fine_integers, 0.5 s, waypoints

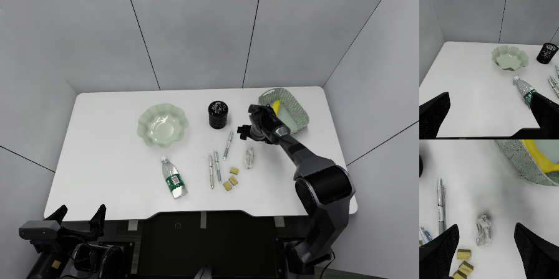R 391 -204 118, 18 -9 -98, -23 -97 5, 68. L 114 309 281, 88 -5 -47, -2 -100 7, 100. Camera 17 -36 899, 43 1 -90, -2 -100 -2
39063,-20360,11845,30362,-3431,2935,6839,11443,30893,28114,26345,303,15772,9980

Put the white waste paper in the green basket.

34820,-18221,6847,29033,-4329,2005,6864,11450,30894,28125,26345,303,15775,9980
